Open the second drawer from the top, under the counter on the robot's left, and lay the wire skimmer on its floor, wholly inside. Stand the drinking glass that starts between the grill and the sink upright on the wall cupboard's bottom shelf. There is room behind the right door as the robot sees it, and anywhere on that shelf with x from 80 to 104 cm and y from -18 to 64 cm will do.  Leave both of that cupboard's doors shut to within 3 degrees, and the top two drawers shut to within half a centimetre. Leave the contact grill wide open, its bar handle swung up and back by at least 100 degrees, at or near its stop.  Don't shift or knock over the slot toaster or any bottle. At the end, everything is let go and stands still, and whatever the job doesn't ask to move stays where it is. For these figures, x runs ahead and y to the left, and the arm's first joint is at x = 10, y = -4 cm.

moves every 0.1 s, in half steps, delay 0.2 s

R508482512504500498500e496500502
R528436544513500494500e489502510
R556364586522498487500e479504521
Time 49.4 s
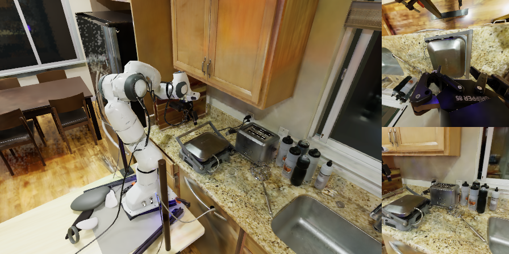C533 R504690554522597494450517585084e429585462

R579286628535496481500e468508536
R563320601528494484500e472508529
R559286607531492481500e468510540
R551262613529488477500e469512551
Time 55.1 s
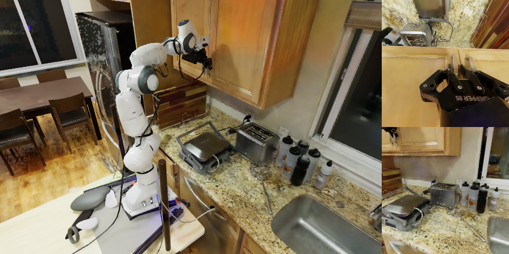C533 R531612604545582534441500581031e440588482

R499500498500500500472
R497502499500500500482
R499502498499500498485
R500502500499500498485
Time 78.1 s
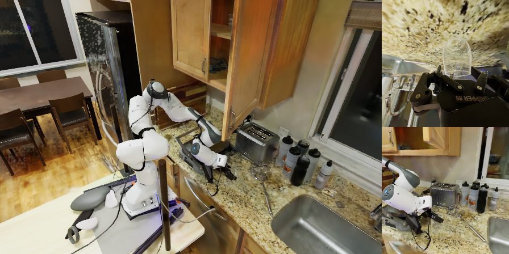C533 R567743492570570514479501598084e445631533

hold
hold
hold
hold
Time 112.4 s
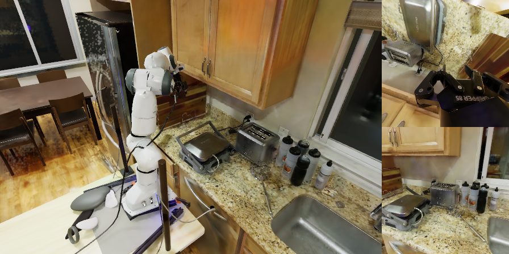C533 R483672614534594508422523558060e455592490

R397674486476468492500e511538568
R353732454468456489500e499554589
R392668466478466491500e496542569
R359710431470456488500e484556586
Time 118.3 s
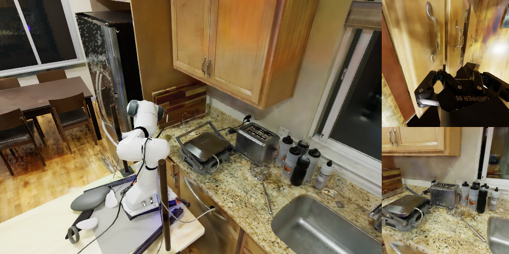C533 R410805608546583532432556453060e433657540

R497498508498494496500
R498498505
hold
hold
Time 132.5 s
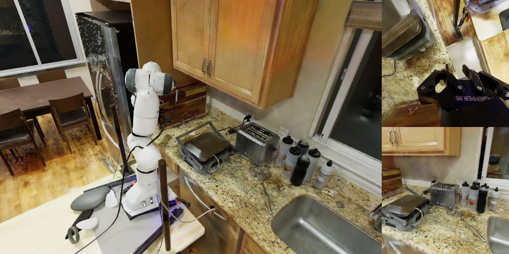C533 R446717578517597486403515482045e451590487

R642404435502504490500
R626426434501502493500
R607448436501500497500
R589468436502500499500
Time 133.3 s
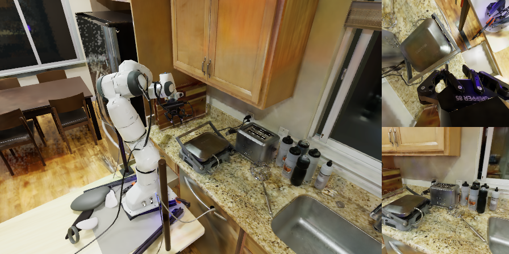C533 R480697563519597486402518491045e426587469

R556508450
R558510451504496503500
R563512451505496502500
R571514445506496504500
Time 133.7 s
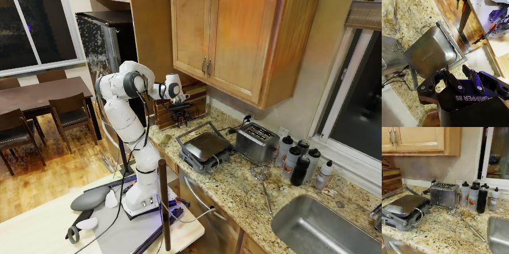C533 R489696555517597485402516493045e425586467

R559512453505496502500
R563514451505496502500
R567514449505496502500
R576514442505498502500
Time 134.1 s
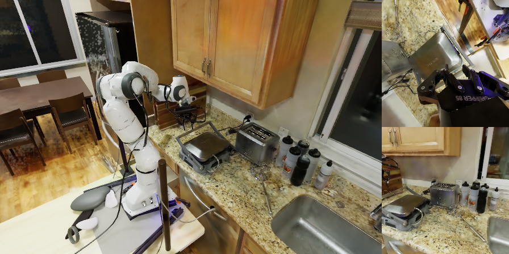C533 R498697548515598486401515495045e426586465

R566512452
R568512449504498500500
R572514447504496500500
R580516441504496500500
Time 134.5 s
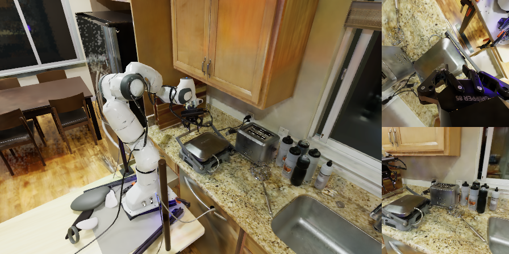C533 R507697541513598488401513498045e427586464

R569516450
R571516449502496499500
R575518448502496499500
R584520443502496499500
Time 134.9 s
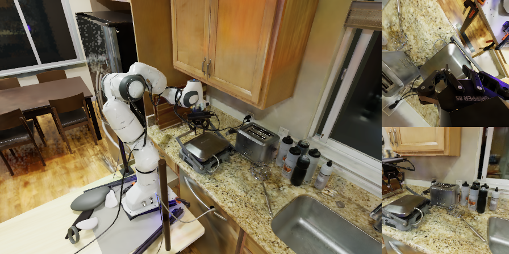C533 R516697533511599490401511500045e429586464

R574522450
R575524450501494502500
R580524450501494502500
R589522445501496502500
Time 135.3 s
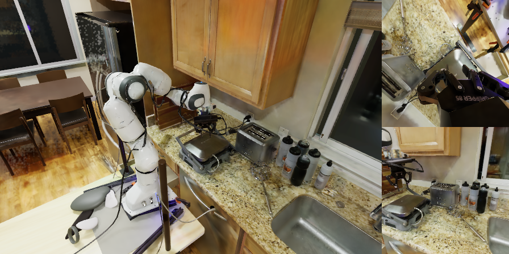C533 R525698526511599492401511503045e432585464

R578518455
R583518455500496500500
R586520453500496500500
R594520447501496502500
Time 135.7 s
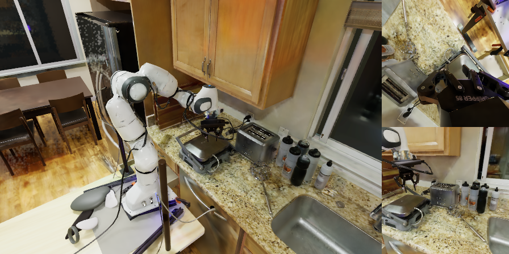C533 R534699518509599494401509505045e436585464

R581520456
R583524452
R585528451500494500500
R593530445
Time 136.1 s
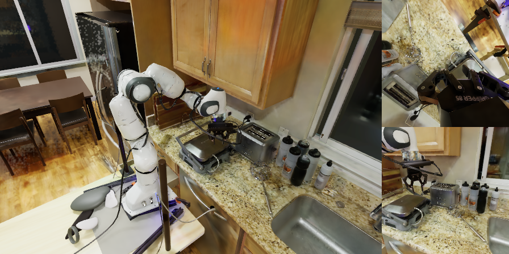C533 R544699511508600495401508507045e442585464

R581530451
R582536449499494498500
R584540448499494498500
R587544442501496497500
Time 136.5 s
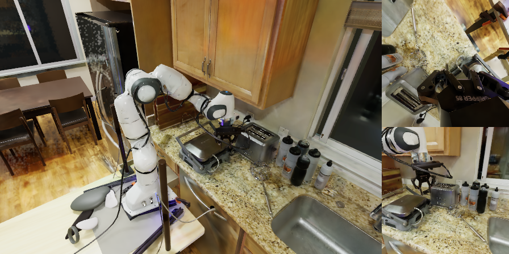C533 R553701504507600497401507508045e449585465

R576540451
R577546449501494497500
R577550449500494496500
R584554443500494496500
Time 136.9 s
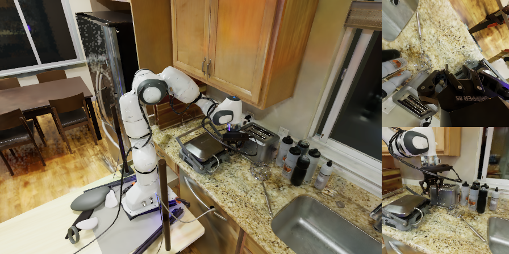C533 R562705496508600498401508510045e456586465

R572548451501494497500
R573550449501494497500
R577552449503494496500
R582556444505494496500
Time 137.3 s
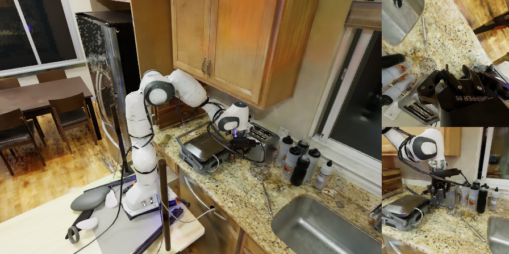C533 R570709489509600498401509510045e463587466

R571550454503494496500
R572552451503496496500
R575554450503496496500
R580556445505496496500
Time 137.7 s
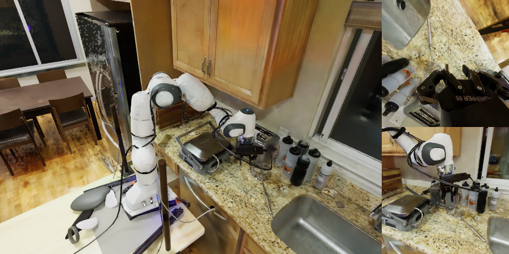C533 R579714481511599499401511511045e471590466

R570552452503494496500
R573554449503494496500
R575556448505494496500
R580558445505496496500
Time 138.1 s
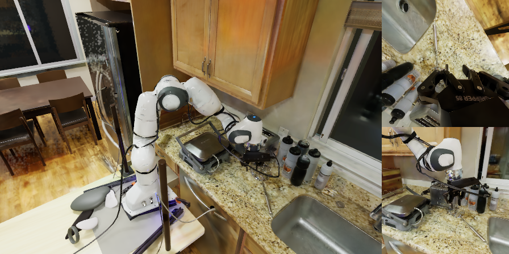C533 R587719474512599501401512512045e479593465

R569554450505496496500
R565552455503496496500
R559548462503494496500
R555544466503494496500
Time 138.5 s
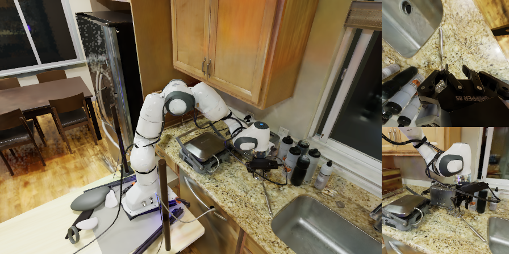C533 R595724467513599502402513513045e486597463

R548540472503494496500
R543538474503494496500
R537536480503494496500
R533534481503496496500
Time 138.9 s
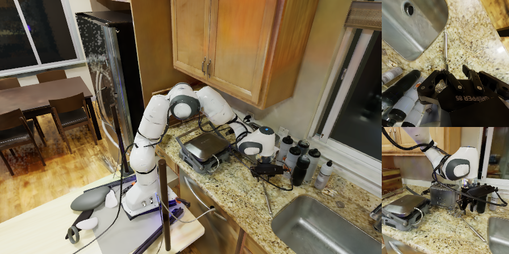C533 R601727462514599502402513513045e491601462

R531532485503496496500
R529530486503494496500
R528530484503494496500
R524530486503494496500
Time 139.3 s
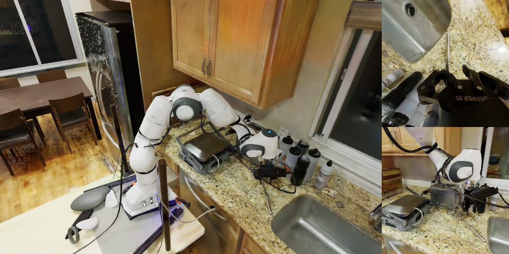C533 R604728460514599503402514513045e494603461

R522528489503494496500
R517526494504494498500
R515524495504494498500
R513522496504494498500
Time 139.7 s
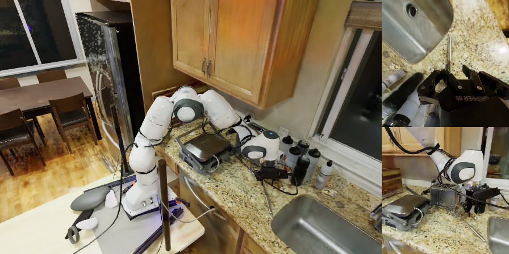C533 R605729459515599503402514513045e495604461

R512522496
R511520495
R507516496
R506508499
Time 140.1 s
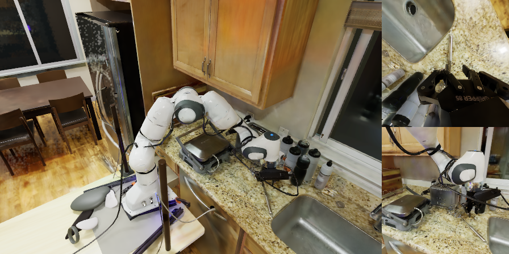C533 R606731459515599504402514512045e496605460

hold
R501496502
R498494501
R496496500
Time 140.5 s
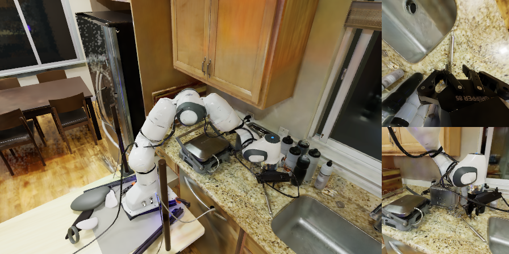C533 R607733458515599505402515511045e498606459

R496498500
R496498500
R496498500
R496498500
R496498500
R496498500
R496498500
R496498500
R496498500
R496498500
R496498500
R496498500
R496498500
R500528504
R505558506
R511572508499498498500
R521592512
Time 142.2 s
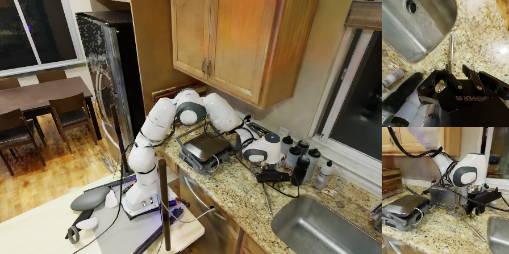C533 R607733458515599505402515511045e498607459

R529602513499496498500
R531598514
R537588511
R540576509
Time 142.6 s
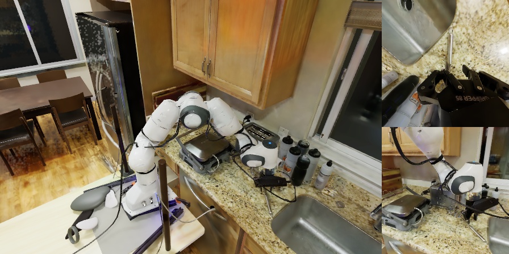C533 R606744460515599505402514511045e502611459

R539566507499494498500
R537556507499494498500
R536548505
R533542504
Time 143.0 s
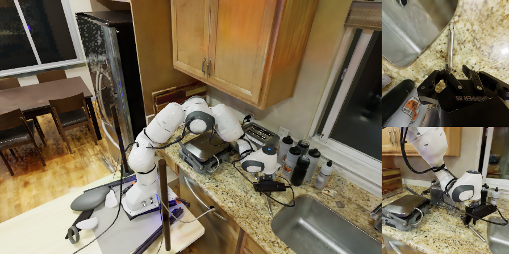C533 R607753461514599505401514510045e507617459

R530538503
R529538504
R529538504
R528538502
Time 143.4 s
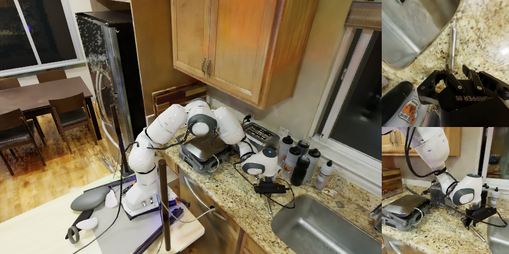C533 R609757461514599506401514509045e509620459

R526532503
R525528501
R523522502
R522518500
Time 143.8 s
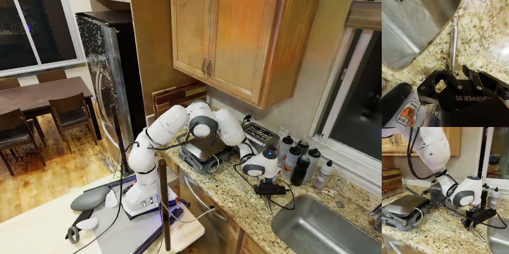C533 R609760461514599506401514509045e511622459

R522518500
R522518500
R518518500
R513514500
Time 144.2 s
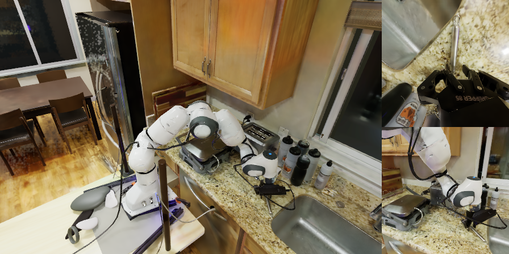C533 R610760462515599506401514509045e511622459

R508508498
R504504498
hold
R495504498
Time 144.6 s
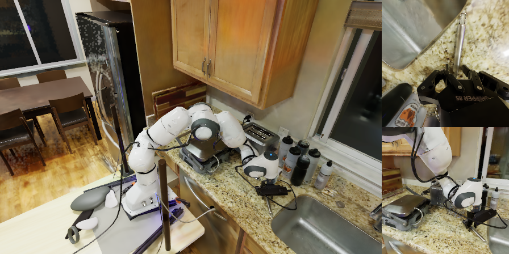C533 R613762462516599505401515507045e513625459

R495504498
R495504498
R495504498500502500460
R495504498500502500460
R493502499500502500460
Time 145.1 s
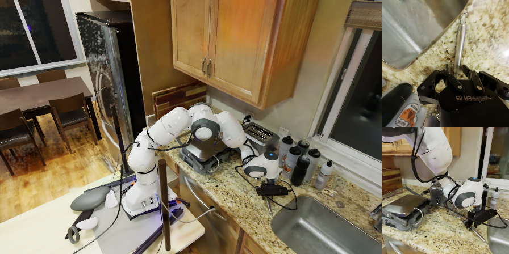C533 R613761462516599505401515507044e513625459

R491500500500502500468
R491498500500502500478
R491496500500502500481
R491496500500502500481
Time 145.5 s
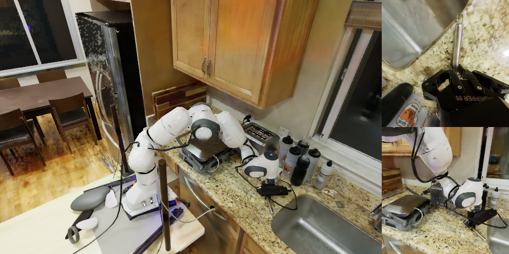C533 R613761462516599505401515507018e513625459

R491496500500502500481
R491496500
R491496500
R491496500
R491496500
R464460491
R436422483
R409386473
R395352472
R412372481
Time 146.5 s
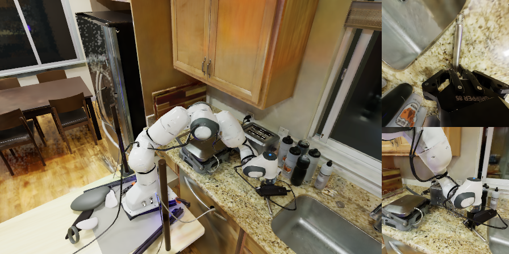C533 R610760460516599505402515508018e510622458

R402370481
R393370481
R382362478500496504490
R403388483500496504490
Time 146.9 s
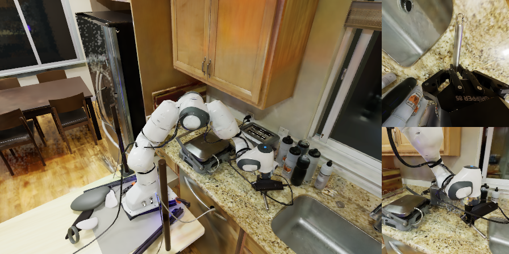C533 R601744456518598505402517510018e499608457

R398380483
R394376483
R386366480
R407390488
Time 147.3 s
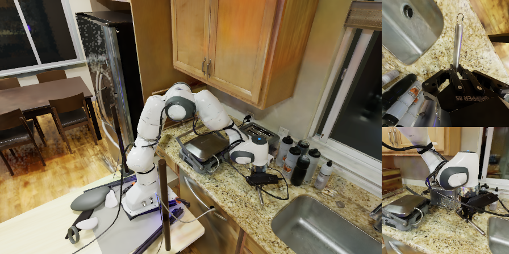C533 R591730453517598504402516509018e486597457

R403384488
R396380489
R388368486
R409394491
